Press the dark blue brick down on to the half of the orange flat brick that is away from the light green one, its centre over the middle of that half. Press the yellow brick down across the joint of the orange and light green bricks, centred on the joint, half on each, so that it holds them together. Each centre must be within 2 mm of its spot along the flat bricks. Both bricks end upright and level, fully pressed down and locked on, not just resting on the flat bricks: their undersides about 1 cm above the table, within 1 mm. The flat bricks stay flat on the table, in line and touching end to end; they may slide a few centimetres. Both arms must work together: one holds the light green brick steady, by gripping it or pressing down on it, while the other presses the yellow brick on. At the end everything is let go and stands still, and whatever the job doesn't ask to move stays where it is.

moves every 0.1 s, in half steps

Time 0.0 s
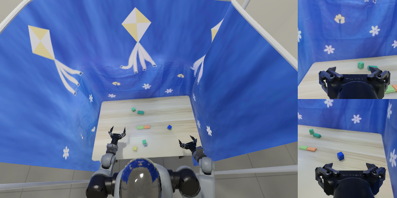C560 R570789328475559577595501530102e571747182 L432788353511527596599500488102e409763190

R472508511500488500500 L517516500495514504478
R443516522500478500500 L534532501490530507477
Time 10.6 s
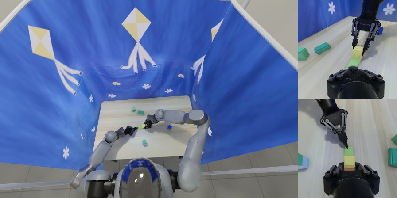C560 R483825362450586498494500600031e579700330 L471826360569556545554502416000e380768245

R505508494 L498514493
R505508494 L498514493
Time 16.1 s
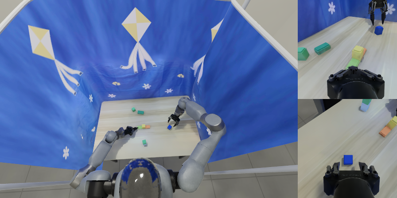C560 R548819361471590469425499566059e598698318 L471826360569556545554502416000e380768245

R488562479498500499494e499546502 L496514492
R492546487498500499494e501542498 L498514493
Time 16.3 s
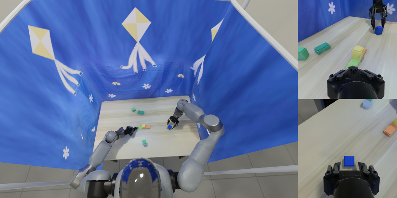C560 R547825359472590468425500566055e598702318 L471826360569556545554502416000e380768245

R493532492 L498514493
R500514500501500498460 L496514492
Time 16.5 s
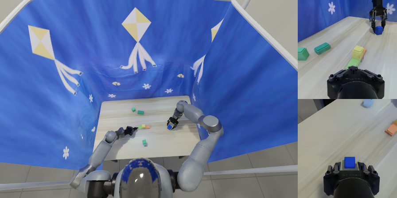C560 R547827358472590467425500566049e598704318 L471826360569556545554502416000e380768245

R499506502501500498460 L496514492
R499500502502500501460 L498514493
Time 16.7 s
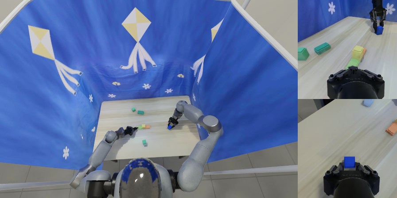C560 R547828358472590468425500566031e598705318 L471826360569556545554502416000e380768245

R499500502502500501470 L498514493
R500500500500500500470 L496514492
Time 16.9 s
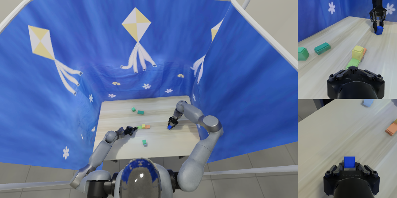C560 R547828358472590468425500566031e598704318 L471826360569556545554502416000e380768245

R500500500500500500470 L496514492
L498514493
L498514493
L496514492
L496514492
L498514493
L498512493
L496514492
L496514492
L498514493
L498514493
L496514492
L496514492
L498514493
R487468500500508500490 L498514493
R474438501500516500490 L496514492
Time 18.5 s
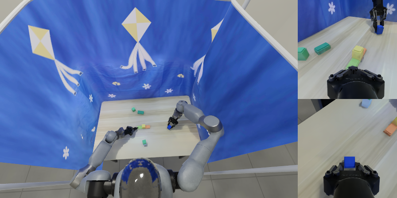C560 R545824358471590469428500569031e599703317 L471826360569556545554502416000e380768245

R431446508502534501490 L496514492
R394476508500550500490 L498514493
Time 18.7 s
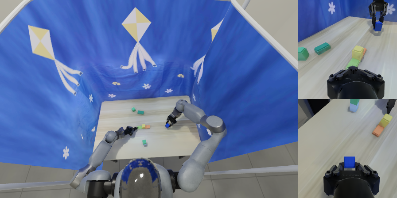C560 R538820360466591475440500580031e601700316 L471826360569556545554502416000e380768245

R374494498499552502490e505526494 L498512493
R373496500499552502490e504536495 L496514492
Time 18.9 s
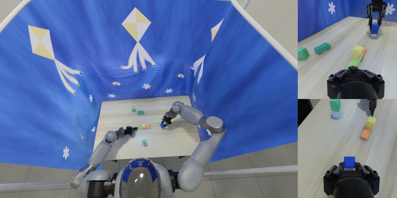C560 R526820361463591482457500590031e601702316 L471826360569556545554502416000e380768245

R370498497499554504490 L496514492
R374498498499552502490 L498514493
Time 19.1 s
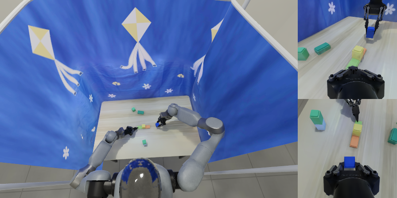C560 R513820363459591491477499597031e600706316 L471826360569556545554502416000e380768245

R383500492499538502490 L498514493
R392502494499528502490e470544517 L496514492
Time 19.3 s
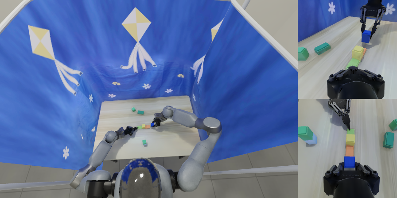C560 R503820363458591496490499600031e597709318 L471826360569556545554502416000e380768245

R429514494499514502490e474538515 L496514492
R455522494 L498514493
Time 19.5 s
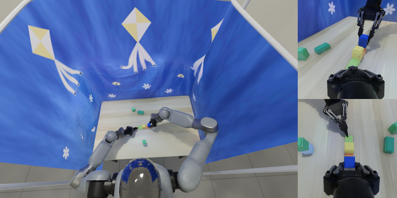C560 R496820362458591498494499600031e595712319 L471826360569556545554502416000e380768245

R486516499 L498514493
R496506499 L496514492
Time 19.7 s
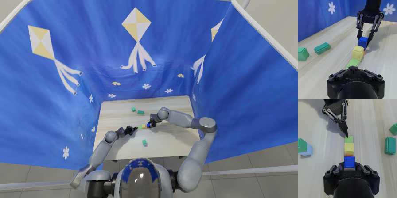C560 R495822362458590498494500600031e594713320 L471826360569556545554502416000e380768245

L496514492
L498514493
L498514493
L496514492
L496514492
L498514493
L498514493
L496514492
L496514492
L498514493
L498514493
R501504498 L496514492
R502508497 L496514492
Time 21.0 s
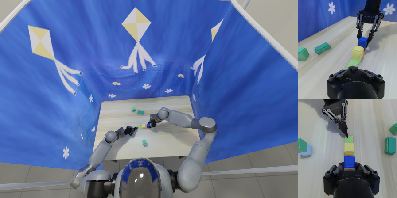C560 R495823362457590497494500600031e594713320 L471826360569556545554502416000e380768245

R502510497 L498514493
R500508500 L498514493
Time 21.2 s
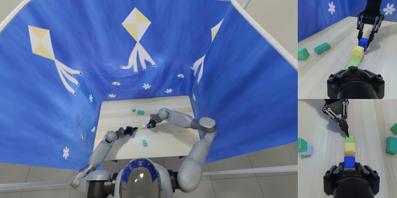C560 R495823362457590497494500600031e594714320 L471826360569556545554502416000e380768245

R500504503 L496514492
R502504501e494486508 L496514492
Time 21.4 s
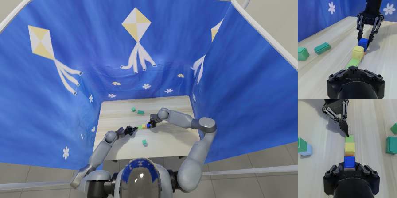C560 R495824362457590497494500600031e593713320 L471826360569556546554502416000e380768245

R502504501e494482508 L498514493
R503502502 L499514492
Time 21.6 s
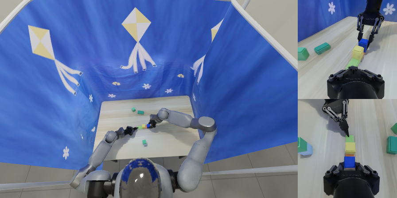C560 R495824362457590497494500600031e593712321 L471826360569556546554502416000e380768245

L496514492
L496514492
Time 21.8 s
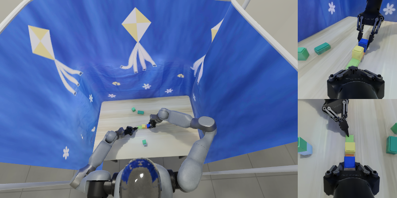C560 R495824362457590497494500600031e593712321 L471826360569556546554502416000e380768245

R502502501 L498514493
R502504501 L498512493
R502504501e492488507 L496514492
R500506500e491486508 L496514492
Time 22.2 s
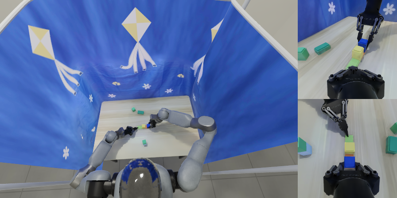C560 R495824362457590498494500600031e592711322 L471826360569556546554502416000e380768245

R501506498 L498514493
R500508500 L498514493
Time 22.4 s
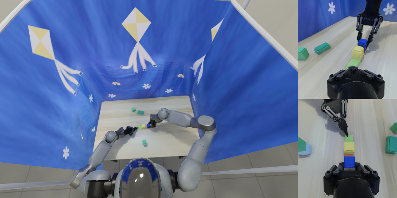C560 R495825362457590498494499600031e592710322 L471826360569556546554502416000e380768245

R502510497 L496514492
R504510495 L496514492
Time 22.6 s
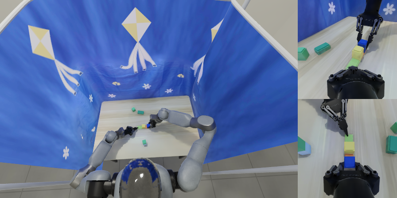C560 R495825362457590498494500600031e592710322 L471826360569556546554502416000e380768245

R505508494 L498514493
R505510494 L498512493
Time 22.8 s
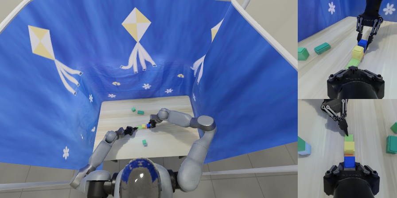C560 R495825362457590498494499600031e592710322 L471826360569556546554502416000e380768245

R505508494e498492503 L496514492
R505508494e496492505 L496514492
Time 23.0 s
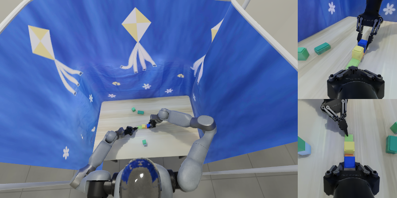C560 R495825362456590498494499600031e592709322 L471826360569556546554502416000e380768245

R504504495 L498514493
R500500497 L498514493
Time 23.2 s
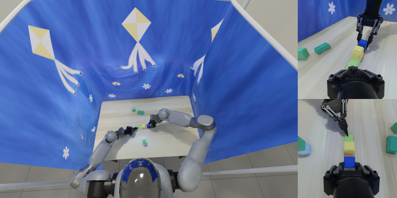C560 R495825362457590498494499600031e591709323 L471826360569556546554502416000e380768245

L496514492
L496514492
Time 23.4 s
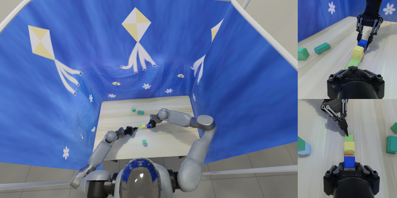C560 R495825362457590498494499600031e591709323 L471826360569556546554502416000e380768245

L498514493
L498514493
L496514492
L496514492
L498514493
L498514493
L496514492
L496514492
L498514493
L498512493
L496514492
R500502500500502500516 L496514492
R500502500500502500516 L498514493
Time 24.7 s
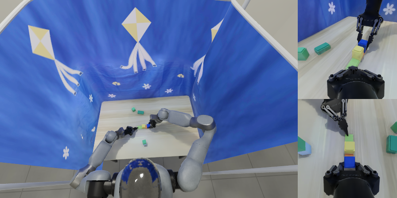C560 R495826362457590497494500600037e591709323 L471826360569556546554502416000e380768245

R500500500500500500514 L498514493
R499498504500500500505 L496514492
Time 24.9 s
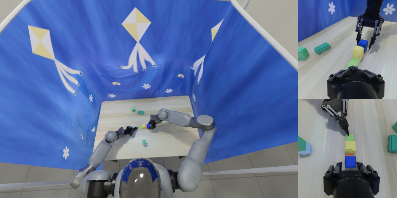C560 R495826361458591497494500600045e591709323 L471826360569556546554502416000e380768245

R499498504 L496514492
R499498504 L498514493
